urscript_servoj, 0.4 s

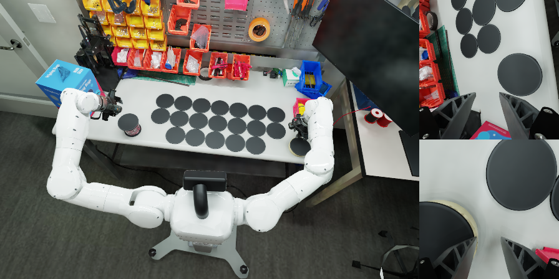R joints 21 -35 -36 -50 18 -21 77, 502 -488 41, 9 2 -100, 98 19 9, 32. L joints -71 -16 58 -80 -19 -19 -72, 495 448 222, 50 -17 -85, -80 27 -53, 32. Camera -194 -13 1202, 48 1 -88, 5 -100 2
servoj([0.3749, -0.6155, -0.6200, -0.8784, 0.3203, -0.3607, 1.3481]) # right
rq_move(155) # right
servoj([-1.2468, -0.2798, 1.0093, -1.4008, -0.3283, -0.3352, -1.2516]) # left
rq_move(155) # left

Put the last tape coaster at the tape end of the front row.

servoj([0.4856, -0.5524, -0.7415, -0.9993, 0.3326, -0.3333, 1.3170]) # right
rq_move(154) # left
